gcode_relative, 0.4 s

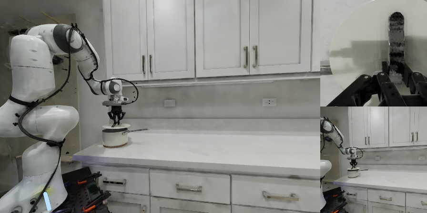R 408 305 182, 1 5 -100, -72 69 3, 21. Camera 58 -678 342, 62 78 -4, 78 -62 -2

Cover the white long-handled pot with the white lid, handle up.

G91 G1 X-2.1 Y23.9 Z-11.5 A-0.1 B0.0 C0.2 S0.0
